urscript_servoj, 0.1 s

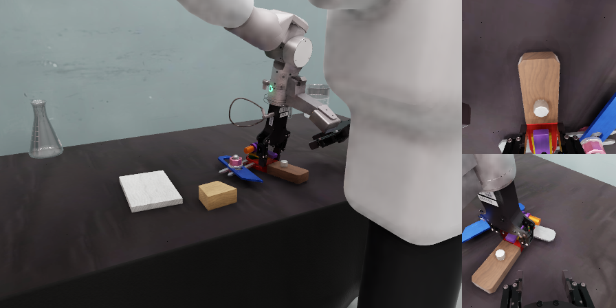R joints 34 78 -79 -119 55 -3 -5, 397 -151 71, 62 62 -47, 70 -71 0, 54. L joints -91 0 119 -74 0 2 -64, 434 -44 29, 16 6 -99, -29 96 1, 42. Camera -321 454 366, 83 -44 -34, -46 -89 0
servoj([0.5993, 1.3620, -1.3764, -2.0760, 0.9648, -0.0465, -0.0849]) # right
rq_move(63) # right
servoj([-1.5893, -0.0004, 2.0685, -1.2886, -0.0006, 0.0294, -1.1203]) # left
rq_move(107) # left

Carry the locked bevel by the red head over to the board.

rq_move(62) # right
servoj([-1.6409, 0.0173, 2.0390, -1.3220, -0.0190, 0.0304, -1.1493]) # left
rq_move(255) # left
